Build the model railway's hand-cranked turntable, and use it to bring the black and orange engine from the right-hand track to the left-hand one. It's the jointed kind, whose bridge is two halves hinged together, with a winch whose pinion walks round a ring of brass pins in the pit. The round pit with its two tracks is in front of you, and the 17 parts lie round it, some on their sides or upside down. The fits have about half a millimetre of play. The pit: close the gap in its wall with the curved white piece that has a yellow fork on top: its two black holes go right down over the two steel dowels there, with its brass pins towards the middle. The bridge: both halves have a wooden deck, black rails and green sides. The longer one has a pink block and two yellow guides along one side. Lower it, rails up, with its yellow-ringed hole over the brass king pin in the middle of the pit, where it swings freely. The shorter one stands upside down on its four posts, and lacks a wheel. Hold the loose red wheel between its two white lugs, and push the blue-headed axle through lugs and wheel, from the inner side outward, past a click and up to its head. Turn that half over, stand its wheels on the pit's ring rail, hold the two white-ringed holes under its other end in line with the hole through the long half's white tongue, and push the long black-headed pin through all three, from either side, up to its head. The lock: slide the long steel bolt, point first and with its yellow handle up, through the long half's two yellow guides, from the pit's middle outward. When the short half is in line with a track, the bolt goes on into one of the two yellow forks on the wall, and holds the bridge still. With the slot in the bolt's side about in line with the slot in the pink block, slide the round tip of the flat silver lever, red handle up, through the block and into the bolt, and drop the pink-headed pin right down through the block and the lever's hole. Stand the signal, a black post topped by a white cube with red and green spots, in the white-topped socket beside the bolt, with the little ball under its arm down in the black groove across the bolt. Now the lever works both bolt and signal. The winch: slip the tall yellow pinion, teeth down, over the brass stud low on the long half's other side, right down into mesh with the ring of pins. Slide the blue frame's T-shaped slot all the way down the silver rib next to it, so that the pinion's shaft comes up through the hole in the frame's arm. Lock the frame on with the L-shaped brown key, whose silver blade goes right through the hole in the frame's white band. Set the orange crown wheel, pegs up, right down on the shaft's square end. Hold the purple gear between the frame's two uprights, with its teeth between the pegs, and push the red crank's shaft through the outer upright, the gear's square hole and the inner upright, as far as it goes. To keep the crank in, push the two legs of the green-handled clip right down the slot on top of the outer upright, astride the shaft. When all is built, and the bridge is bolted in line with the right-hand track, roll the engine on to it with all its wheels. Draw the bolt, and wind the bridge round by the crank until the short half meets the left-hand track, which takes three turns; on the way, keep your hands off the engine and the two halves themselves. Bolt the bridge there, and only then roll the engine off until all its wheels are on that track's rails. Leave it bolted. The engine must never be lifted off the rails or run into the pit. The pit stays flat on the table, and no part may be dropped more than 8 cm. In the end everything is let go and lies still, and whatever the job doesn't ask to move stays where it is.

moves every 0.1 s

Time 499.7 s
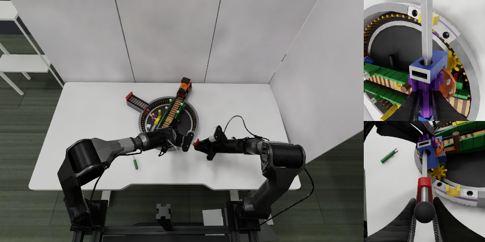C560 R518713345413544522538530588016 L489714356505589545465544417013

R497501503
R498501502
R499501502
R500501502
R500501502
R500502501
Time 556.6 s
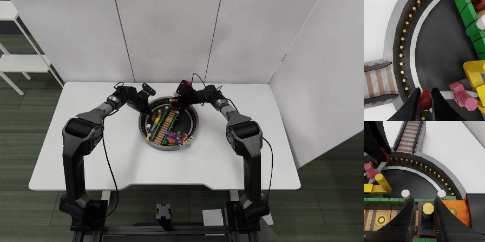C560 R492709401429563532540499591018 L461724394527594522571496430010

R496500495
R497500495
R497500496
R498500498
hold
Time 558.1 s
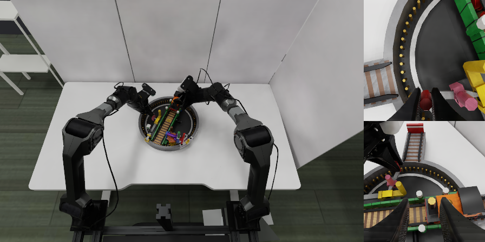C560 R496696395429561535551510585031 L461724394527594522571496430010

R508499485481516506500
R508498486481517506500
R508498486481517506500
R508498486481517506500
R508498487482518506500
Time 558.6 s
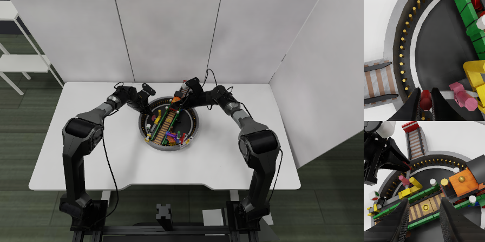C560 R499694389431564535567536565031 L461724394527594522571496430010

R508498488483518506500
R507499488483518506500
R507499488483518506500
R507499487483517506500
R507499487483518506500
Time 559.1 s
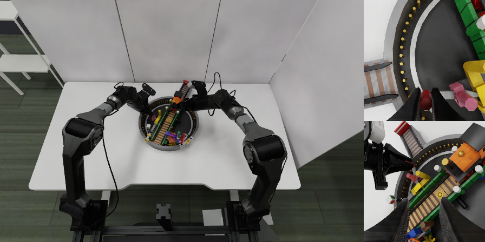C560 R501693383434566537575555536031 L461724394527594522571496430010

R507500488483518506500
R507500488483518506500
R507501488484518506500
R507501487484518506500
R507501487484518506500
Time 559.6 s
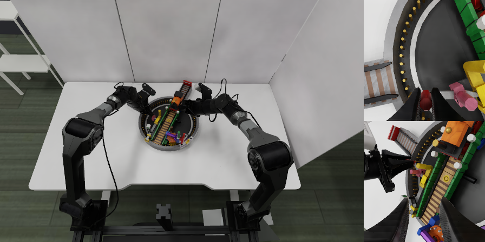C560 R503692377437568538574567503031 L461724394527594522571496430010

R507501487484518506500
R507501487484518506500
R507501487484518506500
R507501488484518506500
R508502488484518507500
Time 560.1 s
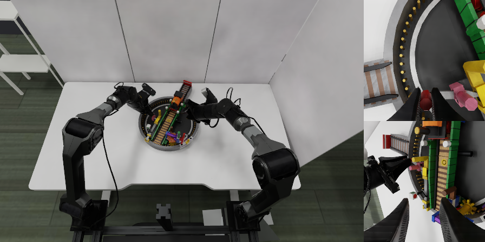C560 R505691371439570538563571470031 L461724394527594522571496430010

R508502487484518507500
R508503487484519507500
R507502487484519507500
R507503487485519506500
R507503487485518506500
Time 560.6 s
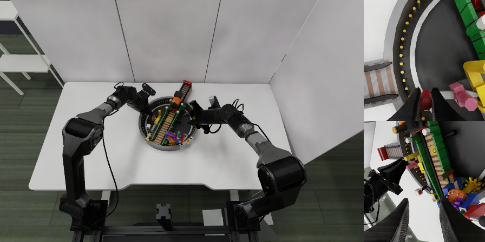C560 R507691365441571538543567440031 L461724394527594522571496430010

R507504487485518507500
R508504487485519507500
R508504487485519507500
R507504487485519507500
R507505487485519507500
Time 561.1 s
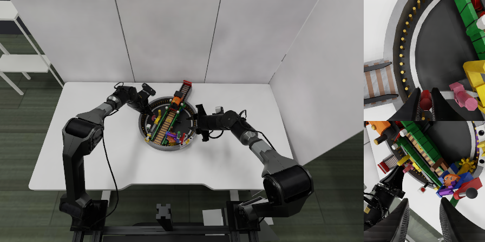C560 R509691359443573538518556419031 L461724394527594522571496430010

R508505487485519507500
R508505487485519507500
R508506487485519507500
R507506487485519507500
R507507487485519507500
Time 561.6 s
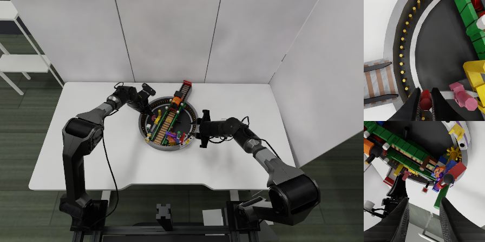C560 R512692353445574538489539408031 L461724394527594522571496430010

R508508487484518507500
R508509487484518507500
R506512489486516506500
R504514491488514504500
R503514495491511503500
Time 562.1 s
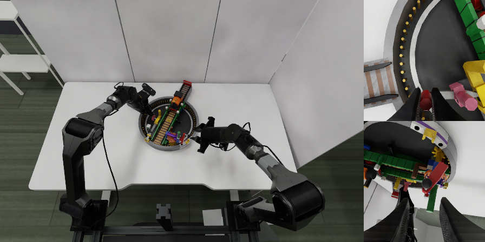C560 R513695348446576536465519408031 L461724394527594522571496430010

R500512499494507501500
R499510502497503500500
R497510503
R496512503
R496513503
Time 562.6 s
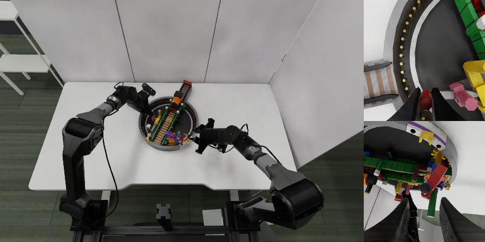C560 R512697348446576537461517409031 L461724394527594522571496430010

R498511502
R500509501
R500508501
R500508501
R500508500
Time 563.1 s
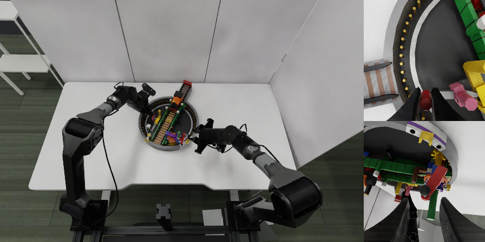C560 R512698349446576537461517409031 L461724394527594522571496430010

R500507500
R500505500
R501504500
R501502500
hold
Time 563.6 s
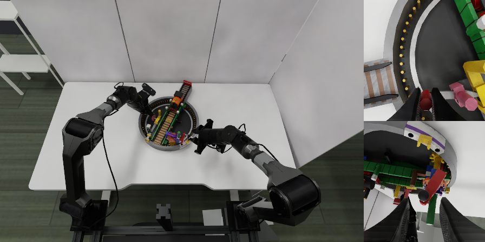C560 R512699349447577536461516409031 L461724394527594522571496430010

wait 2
R497504502
R495508504
R493509505
R495505504
R495504504
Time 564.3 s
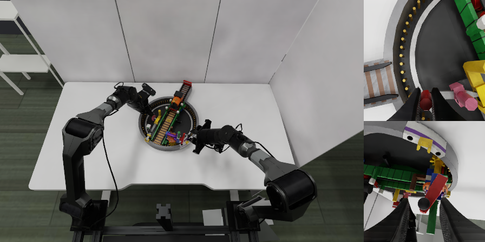C560 R511702350447577535462516409031 L461724394527594522571496430010

R495504504
R494505504
R494504504
R495502504
R496501503
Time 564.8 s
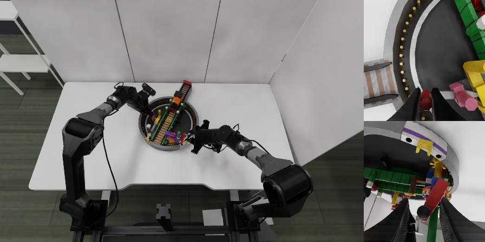C560 R509705351448578535462515409031 L461724394527594522571496430010

R497499503
R497498502
R498498502
R498497502
R498497502
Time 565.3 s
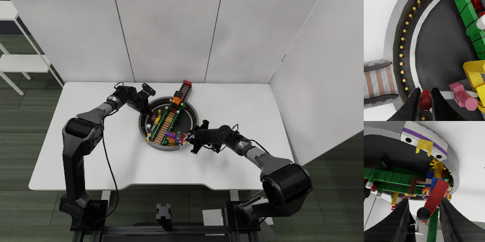C560 R509705351448577535462515409031 L461724394527594522571496430010

R498497501
R499497501
R499498501
R499498502
R499498502
R500498501
hold
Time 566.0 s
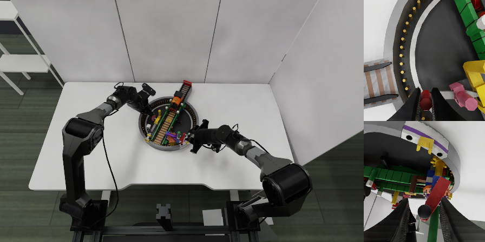C560 R508705351447577536461516409031 L461724394527594522571496430010

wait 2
R500500500500500500495
R500500500500500500495
R500500500500500500492
R500500500500500500492
R500500500500500500492
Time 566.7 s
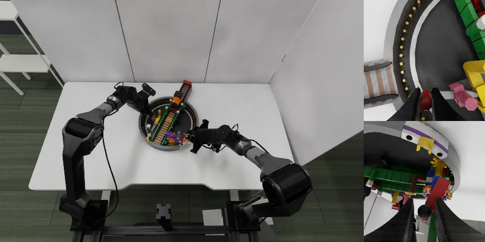C560 R508705351447577536461516409020 L461724394527594522571496430010

R500500500500500500492
R500500500500500500492
R500500500500500500494
R500500500500500500495
R500500500500500500495
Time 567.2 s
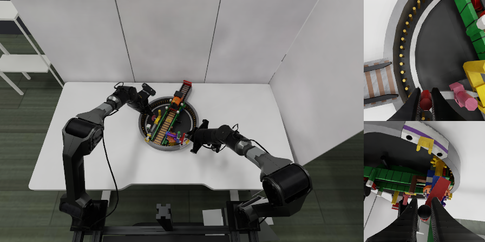C560 R508705351447577536461516409013 L461724394527594522571496430010

R500500500500500500495
R500500500500500500506
hold
hold
hold
L498500498500492500500
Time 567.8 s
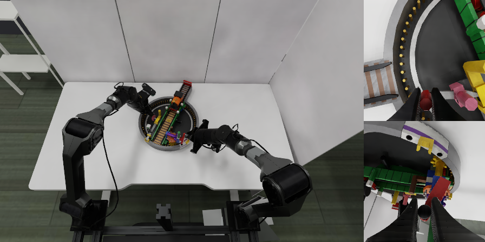C560 R508705351447577536461516409013 L461724394527594522572496430010

L496500496500484500500
L496500495500478500500
L495500494500476501500
L496500493500476501500
L496500493501476501500
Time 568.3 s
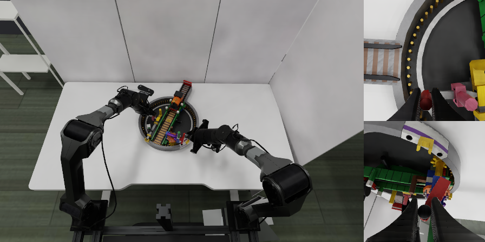C560 R508705351447577536461516409013 L459724393519594529589496455010

L496500493501476501500
L497500492500476500500
L497501492500476500500
L497501492500475500500
L498500491500477501500
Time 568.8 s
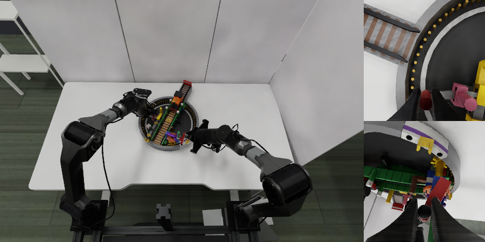C560 R508705351447577536461516409013 L458724390507594534599497486010

L498500492500478501500
L498500494500484501500
L499501495500489501500
L499500497500495501500
L499500499
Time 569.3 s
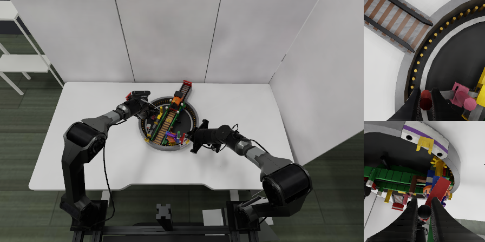C560 R508705351447577536461516409013 L458724389501594535600498503010

L499501499
hold
hold
hold
hold
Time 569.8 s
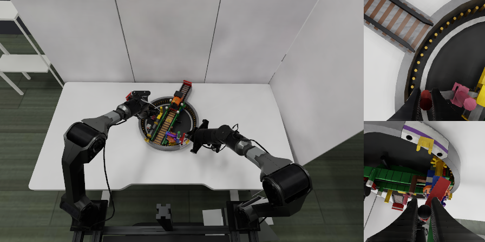C560 R508705351447577536461516409013 L458724388500594535600498504010

hold
hold
hold
L499500500500499500514
L499500500500499500514
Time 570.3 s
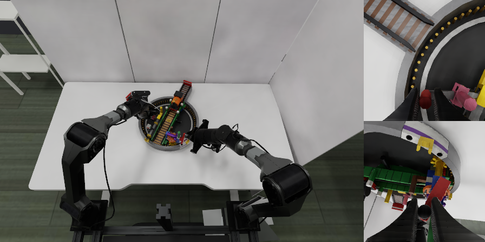C560 R508705351447577536461516409013 L458724388500594535600498505019

L499500500500500500509
hold
hold
hold
hold
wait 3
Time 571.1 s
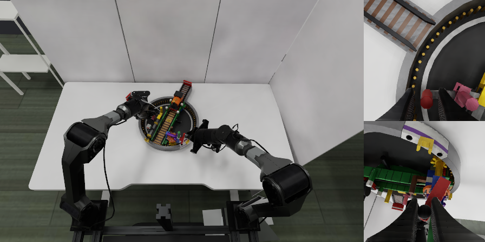C560 R508705351447577536461516409013 L458724388500594535600499505024

L501490498
L501481495
L504466489
L509453484501501498500
L519456477502503497505
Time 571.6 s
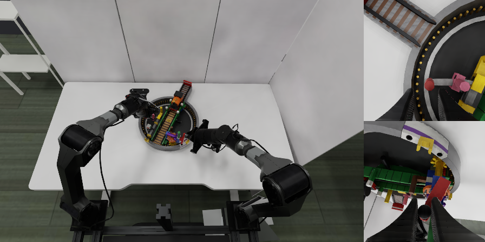C560 R508705351447577536461516409013 L457715385499594535600500504025

L525465472502505496505
L527476470502505497500
L527484466500505498500
L527487464499505498500
L525489466500505498500
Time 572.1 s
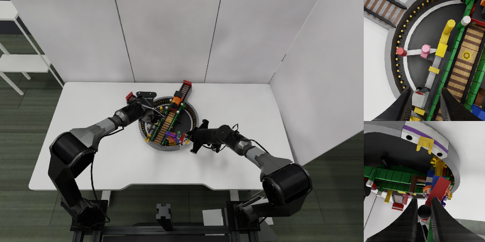C560 R508705351447577536461516409013 L468707373504593536600497495028

L523491467500504499500
L521494469499504499500
L518495473499504500500
L512496482
L509498485
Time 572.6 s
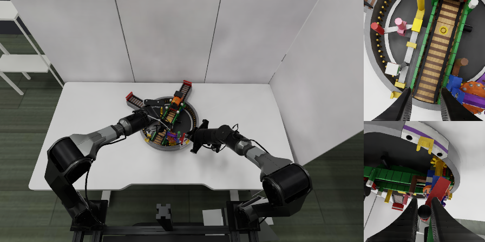C560 R508705351447577536461516409013 L475706362506594534599497489028

L508499487500501500500
L508499487
L508498489500502500500
L505498492
L504499493
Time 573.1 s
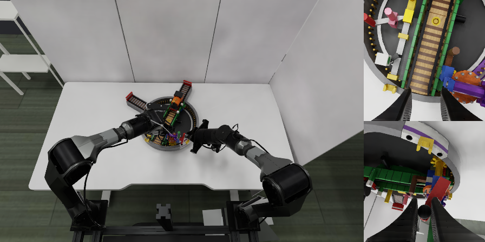C560 R508705351447577536461516409013 L477706358507594533599498487028

L504500492500501501500
L505501492
L505501492499501501500
L503501494
L502501496
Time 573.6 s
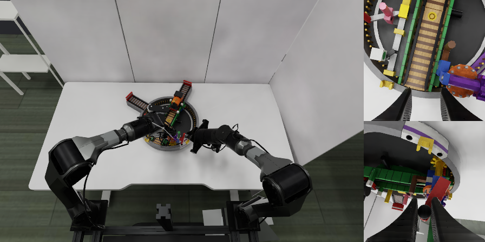C560 R508705351447577536461516409013 L479707356506594533599498486028

L502501497
L502500497
L502500498
L502501498
L502500498
L502500499
hold
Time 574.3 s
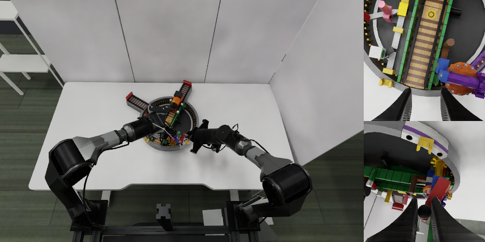C560 R508705351447577536461516409013 L479707355506594532599499485028

hold
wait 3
R501501502500499500508
R503502504
R504504507500498499500
R506506510500497499500
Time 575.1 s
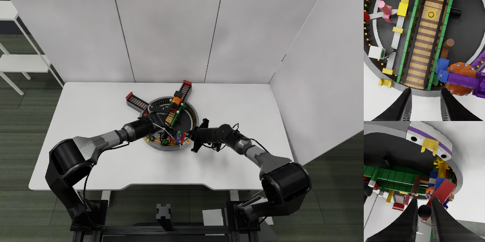C560 R509705353448577536463517409013 L479707356506594532599499486028

R507509513501496498500
R507512514501495498500
R507516512501495498500
R506518510501495498500
R505519507501495498500
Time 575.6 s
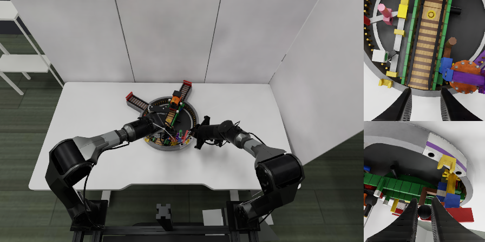C560 R512711359448578535469521407013 L479707356506594532599499486028

R503520504501495498500
R503519501501495498500
R503520498501495498500
R503520493500496498500
R502520489500496498500
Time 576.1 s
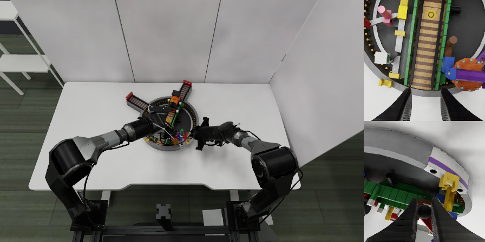C560 R513717359448578534475524406013 L479707356506594532599499486028

R502517486500496497500
R503515484500495497500
R503511483500495497500
R503508481501495497500
R504503481501496497500
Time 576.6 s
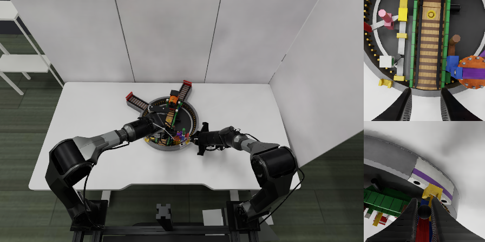C560 R514720355448579532482526405013 L479707356506594532599499486028

R504498482502496497500
R505494484502495497500
R506490486502495497500
R507487488502495497500
R506485489501496498500
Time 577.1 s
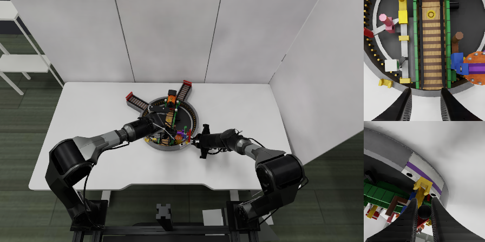C560 R515717350449580532489531406013 L479707356506594532599499486028

R507484493501496498500
R508482497501496498500
R508480503501495498500
R508479508502495499500
R508480512502496499500
